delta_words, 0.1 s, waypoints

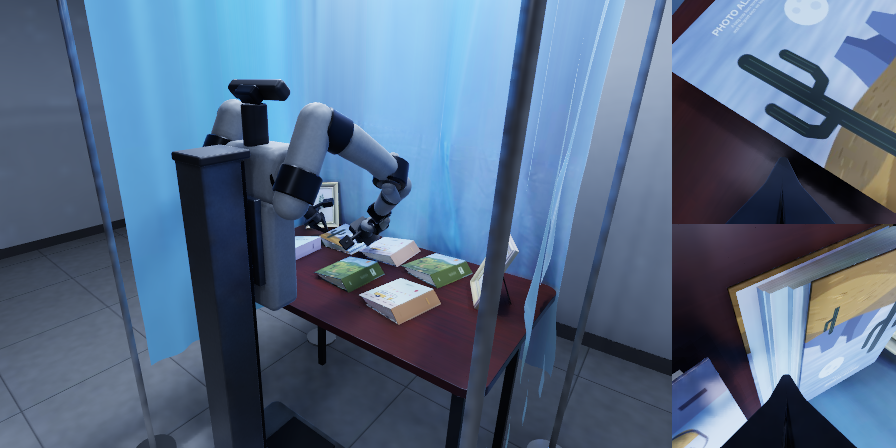R 88 585 1414, -19 73 66, -61 -61 50, 0. L -41 591 1536, 63 78 1, -11 11 -99, 0. Camera 626, 0 34 94, 100 0 0

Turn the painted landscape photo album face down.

R left 4 down 26 away 8 tipleft 1 L right 2 down 16 away 3 tipaway 0
